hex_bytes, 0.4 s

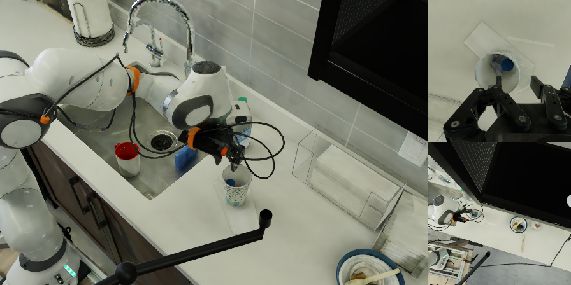R 35 1053 807, 16 98 -11, -81 19 56, 50. Camera 1203, 0 76 65, 100 0 0

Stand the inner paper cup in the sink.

8066FD87A6FC8097FF5B2
